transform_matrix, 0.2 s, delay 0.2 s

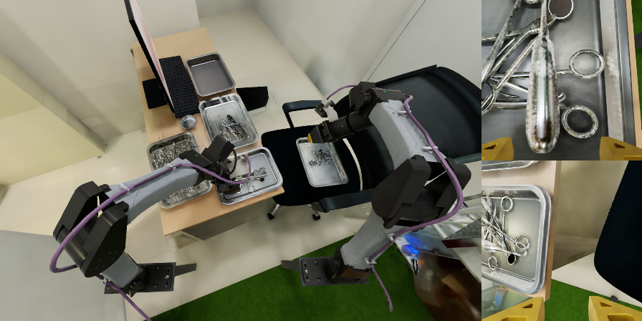R 411 -276 168, 16 55 -82, 38 -80 -47, 21. L 298 0 74, 9 -46 -88, -97 -24 2, 46. Camera 48 -9 736, 45 -2 -89, -3 -100 0
right matrix: 0.913 0.376 0.155 0.411 0.235 -0.798 0.555 -0.276 0.333 -0.470 -0.817 0.168; gripper: 0.021
left matrix: 0.222 -0.970 0.093 0.298 -0.855 -0.240 -0.459 0.000 0.468 0.022 -0.883 0.074; gripper: 0.046

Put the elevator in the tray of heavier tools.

left matrix: 0.215 -0.971 0.107 0.308 -0.847 -0.240 -0.474 -0.010 0.486 0.011 -0.874 0.055; gripper: 0.047
